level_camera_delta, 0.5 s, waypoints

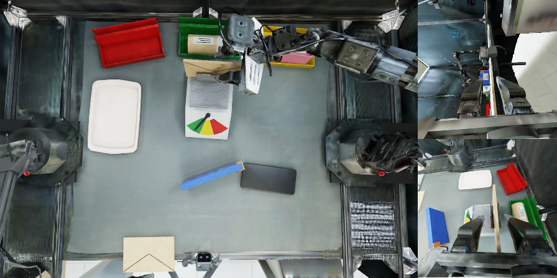R 32 528 210, -74 67 4, 9 4 100, 45. L -164 694 -367, 90 0 44, 0 100 0, 33. Camera 705, 2 100 7, 100 -2 0

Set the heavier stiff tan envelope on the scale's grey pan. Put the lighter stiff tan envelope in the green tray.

R501494503503497476500 L498506526500500500499
